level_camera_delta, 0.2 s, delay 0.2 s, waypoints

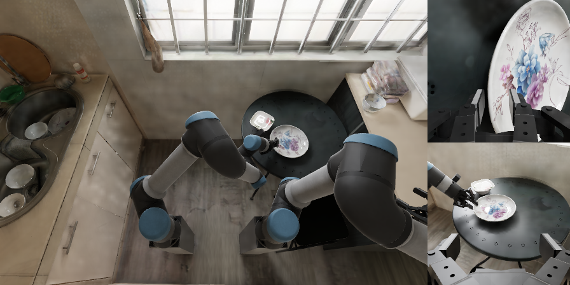R 687 743 209, -38 47 80, 90 0 43, 85. L 351 1082 592, 60 74 30, 66 -68 33, 27. Camera 1828, 0 87 50, 100 0 0

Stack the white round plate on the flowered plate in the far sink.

R501501500500500500501 L508515504499500501499
